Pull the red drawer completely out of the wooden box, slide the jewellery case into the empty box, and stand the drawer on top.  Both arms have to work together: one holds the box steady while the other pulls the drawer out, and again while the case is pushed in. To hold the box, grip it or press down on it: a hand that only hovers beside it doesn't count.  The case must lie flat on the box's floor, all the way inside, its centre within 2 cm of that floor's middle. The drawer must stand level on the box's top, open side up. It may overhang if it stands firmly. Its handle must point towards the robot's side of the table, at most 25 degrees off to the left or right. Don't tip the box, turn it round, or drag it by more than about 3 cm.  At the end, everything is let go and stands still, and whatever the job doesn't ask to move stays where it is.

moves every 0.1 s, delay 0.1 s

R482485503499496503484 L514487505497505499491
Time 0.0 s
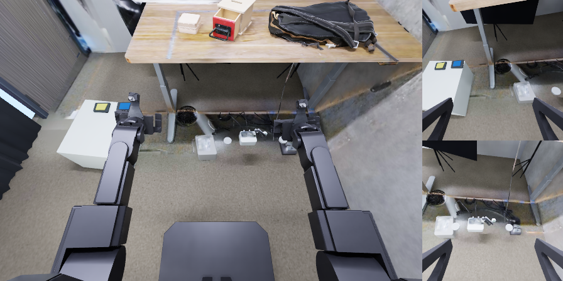C559 R576633348510556583599485499100e579606232 L438627353492551585599515500099e431606236

R463468505498492506484 L528474509493509499491
R453451511502490507477 L535455518496511500486
R449444515504490507485 L535449521498512499491
R450447513502491507477 L535455518497511499486
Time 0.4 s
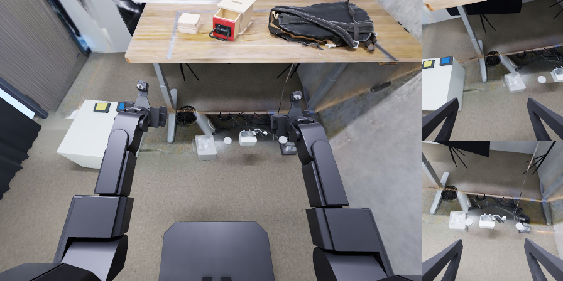C559 R564625349498561579599491509070e578607235 L449620355504562578598512486083e431604243

R450450511501491508484 L533459516496511499491
R450449511502490508477 L536459516496512498486
R451449510502490508485 L537458517496511499491
R452450509501490508477 L540459516495511498486
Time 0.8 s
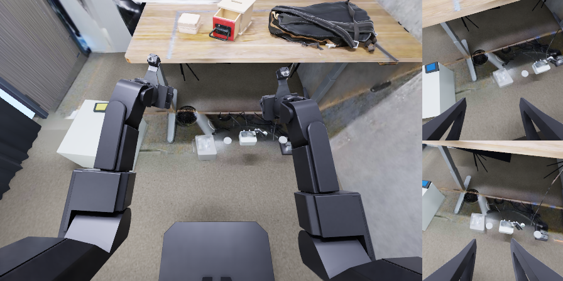C559 R545608352482562576598502522037e572606244 L461606360516570569595508470064e432600257

R451451509501490508484 L541461516495511497491
R451451509502491507477 L539464516494511498486
R451451508501490507485 L538468515493511498491
R468467505501493505500e495491524 L524480511497507499500
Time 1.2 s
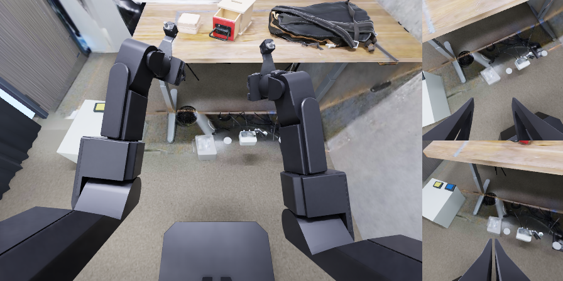C559 R527592355466562571593511534002e565604256 L476590365529576559589502454044e437594272

R489483504503498502500e504495512 L509494505e499493509
R502499499 L501506499e495499500
R502500498 L498507499
R501500498 L496505500
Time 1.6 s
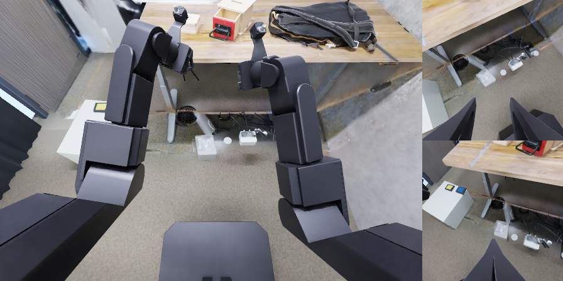C559 R521586357461559571591513539000e563601262 L482585367532576557587501450042e438590278

R501500498 L497505500
R500500498 L497504500
R500501498 L498503499
L499503499
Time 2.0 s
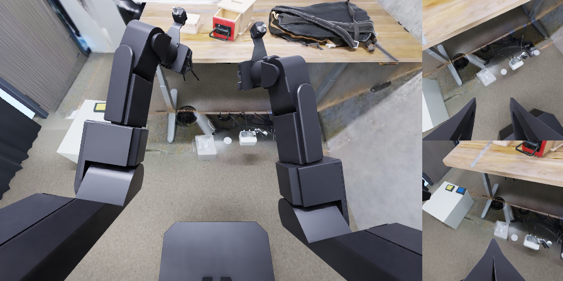C559 R521585357461559571591513539000e563601262 L481586368532576556587501450042e438590278

hold
hold
hold
hold
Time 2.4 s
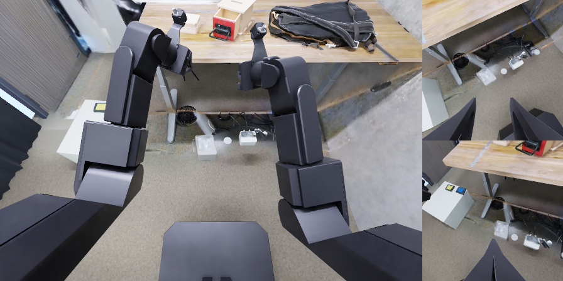C559 R521586357461559571591513539000e563602262 L481586367531577556587501450042e438590278

B505499500
B510497500
B515496500
B518495500
B520494500
B520494500
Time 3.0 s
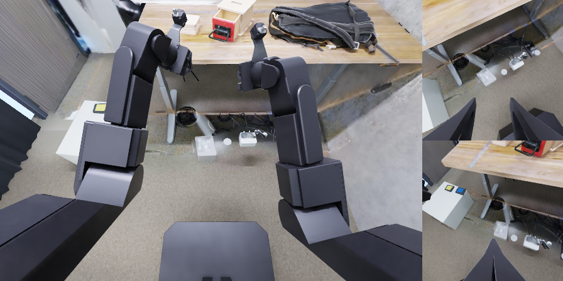C560 R519586357460559570591513540000e563602262 L479587367531577556587501451042e437590277

B520494500
B520494501
B520494501
B520494500
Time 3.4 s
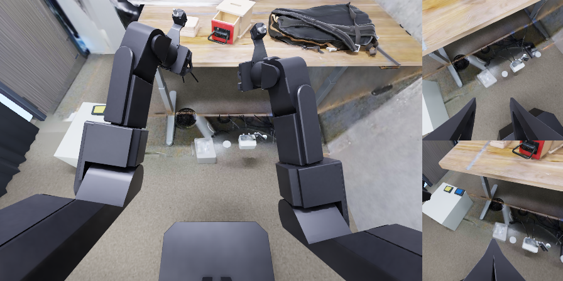C562 R520589354460559570590513541000e565605260 L480590364530577556588501452042e439593274

B520494500
B520494500
B519494500
B519494501
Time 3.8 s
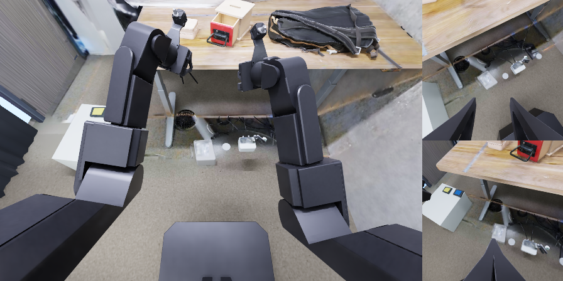C561 R522586355461559571591513540000e565602260 L482587366531577556587501451042e439590276

B519494501
B519494501
B520494500
B520494500
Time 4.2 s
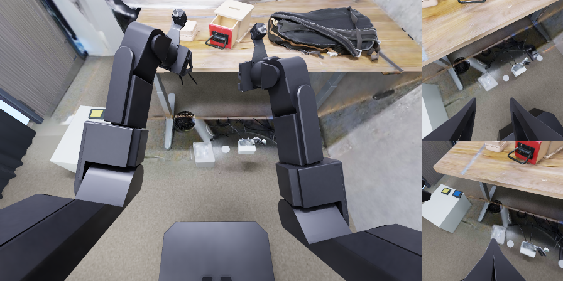C560 R518585357461559571591513539000e561601262 L478586368531577556587501451042e436589278

B520494500
B520494501
B520494501
B520494500
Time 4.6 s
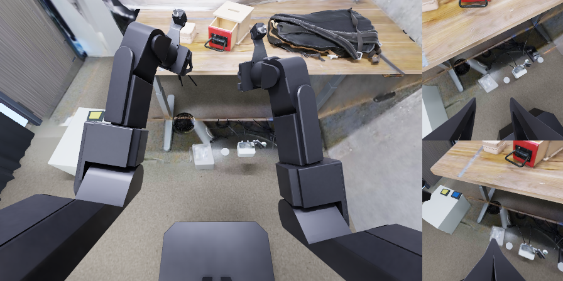C560 R519588355461559571591513539000e561604260 L479589366531577556587501450042e436592277

B520494501
B520494501
B519494500
B519494501
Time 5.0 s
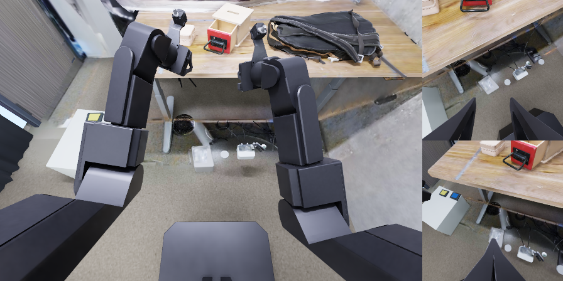C560 R521581354461559571591513540000e564597259 L481582364531577556587501451042e439585274

B519494501
B519494500
B520494500
B520494501
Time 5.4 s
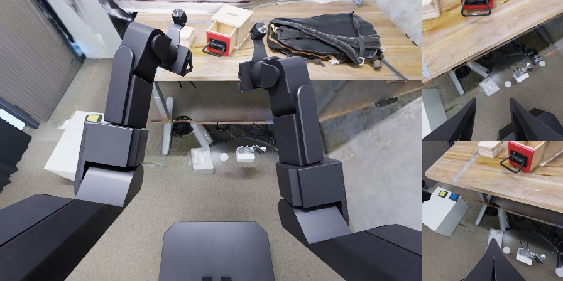C560 R521587356461559571591513540000e564603261 L481588366531577556587501451042e438591277

B520494501
B520494501
B520494501
B520494501
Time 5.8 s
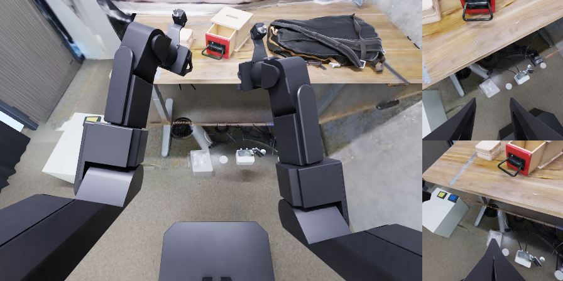C560 R518583354461559571591513540000e561599259 L478584365531577556587501451042e436588275

B520494500
B519494500
B519494500
B519494501
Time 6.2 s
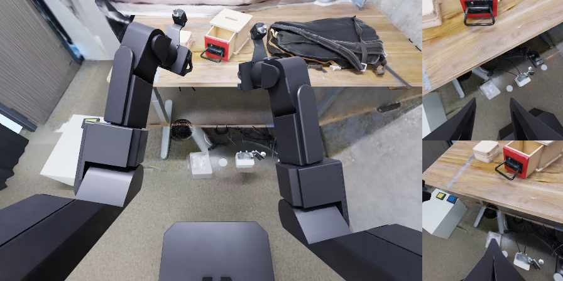C560 R522585356461559571591513540000e565601261 L482586366531577556587501451042e439589277

B520494501
B520494501
B520494501
B520494501
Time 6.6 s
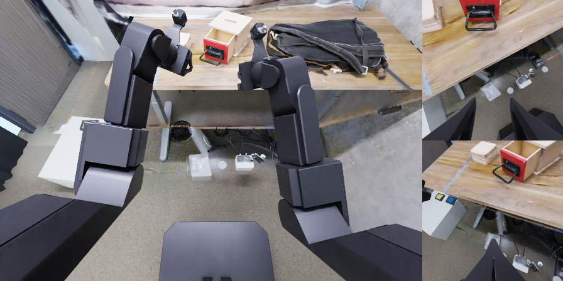C560 R523586362461559571591513540000e566602267 L483587372531577556587501451042e441591282

B520494500
B520494500
B519494501
B519494501
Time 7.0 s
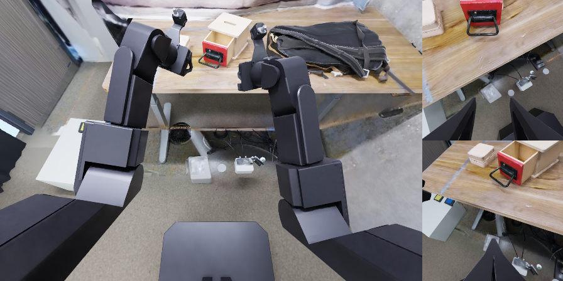C561 R520586351461559571591513539000e563602256 L480587362531577556587501451042e437590272

B519494500
B520494500
B520494501
B520494501
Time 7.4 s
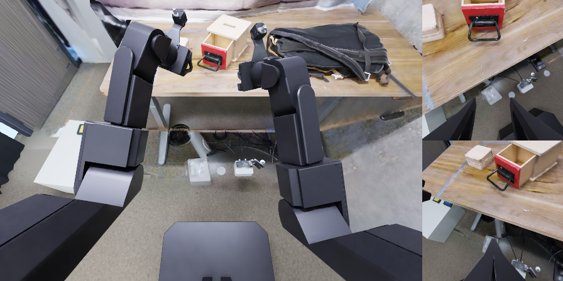C560 R519587356461559571591513540000e562603261 L479588367531577556587501451042e437592277

B520494501
B520494501
B520494500
B519494500
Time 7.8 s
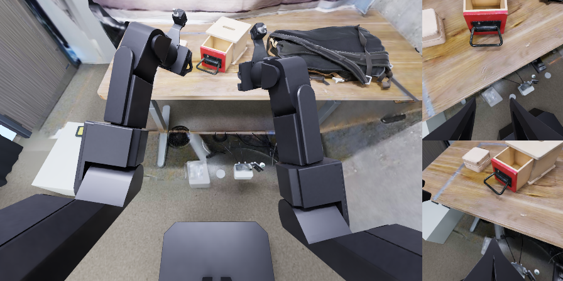C560 R522583359460559570591513540000e566599265 L482584370531577556588501452042e441587280

B519494501
B519494501
B520494500
B520494500
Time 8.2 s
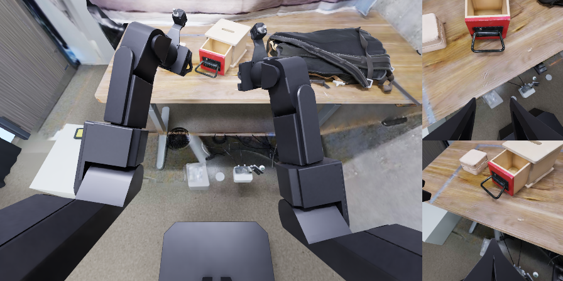C560 R520587357460559570591513540000e563603263 L479588367531577556587501452042e438591277

B520494501
B520494501
B520494501
B519494501
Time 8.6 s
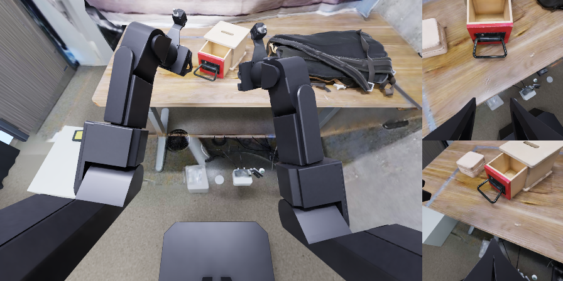C560 R519589358460559570591513540000e562605263 L479590368531577556587501451042e437594278

B519494500
B519494500
B520494501
B520494501
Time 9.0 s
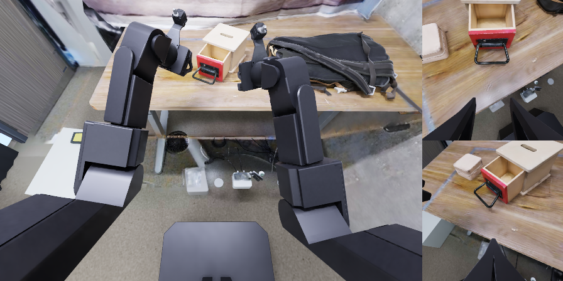C561 R519586356461559571591513539000e562602261 L479587366531577556587501451042e437590277

B520494501
B520494500
B520494500
B520494501
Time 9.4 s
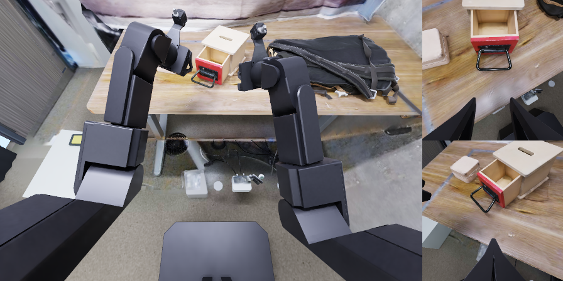C561 R519589357460559570591513540000e563605263 L479590368531577556587501451042e437593278

B520494501
B519494501
B519494501
B519494500
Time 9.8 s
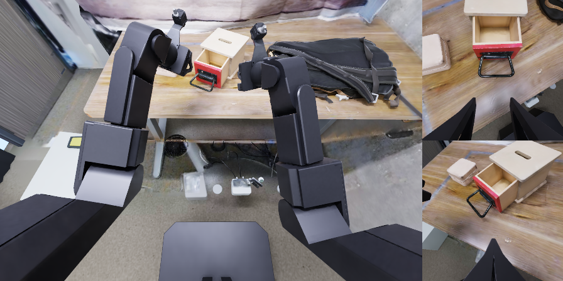C560 R519584356461559571591513540000e562600261 L479585366531577556587501451042e437589276

B519494500
B520494501
B520494501
B520494500
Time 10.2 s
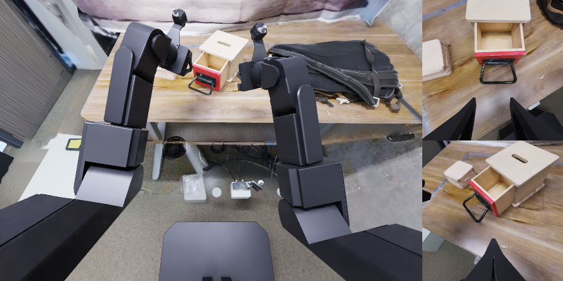C560 R520585357461559571591513539000e562601261 L480586367531577556587501451042e437590278

B520494500
B520494501
B520494501
B520494501
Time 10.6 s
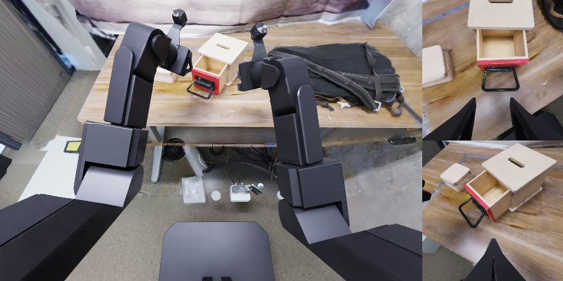C560 R520586360460559570591513540000e564602265 L480587370531577556587501452042e438591280

B519494501
B519494500
B519494500
B519494501
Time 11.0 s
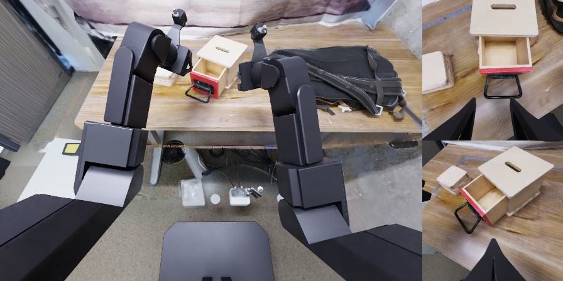C560 R520587356461559571591513539000e562603261 L480588367531577556587501450042e437592278

B520494501
B520494500
B520494500
B520494501
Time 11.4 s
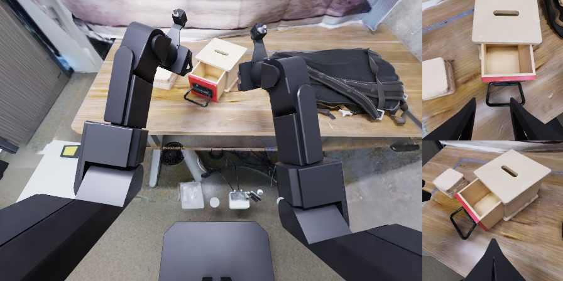C560 R523584353461559571591513539000e566600258 L483585363531577556587501451042e440588274

B520494501
B520494501
B520494501
B519494500
